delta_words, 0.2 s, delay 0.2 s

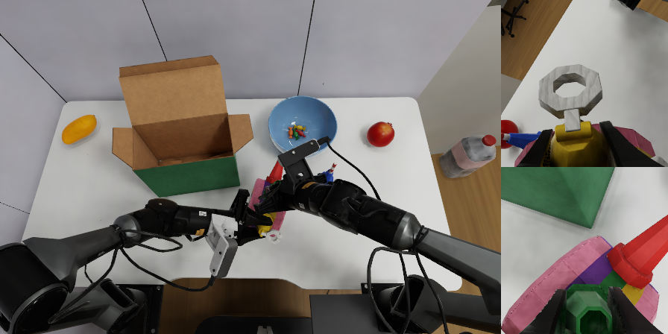R 30 640 232, -43 80 42, 85 21 48, 25. L 5 674 153, 91 41 0, -31 69 -66, 28. Camera 862, -3 91 41, 100 4 0

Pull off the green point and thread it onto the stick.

R right 0 tipright 1 close 25 L right 2 up 7 away 2 tipright 1 close 28
